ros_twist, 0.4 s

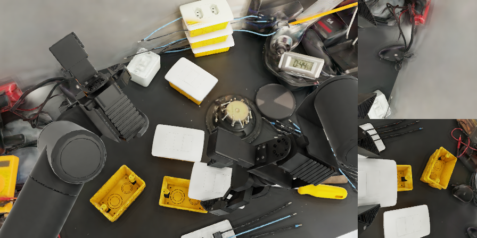R 316 -27 120, 19 49 -85, 86 -50 -9, 79. L 579 147 188, 67 17 -72, 34 -94 9, 104. Camera 164 91 865, 38 -13 -92, -33 -94 0

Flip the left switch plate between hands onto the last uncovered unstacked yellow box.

right_twist: {linear: {x: -0.020, y: 0.004, z: -0.011}, angular: {x: -0.10, y: -0.09, z: 0.06}}
right_gripper: {position: 0.068}
left_twist: {linear: {x: 0.006, y: 0.021, z: -0.002}, angular: {x: 0.13, y: 0.00, z: 0.01}}
left_gripper: {position: 0.104}
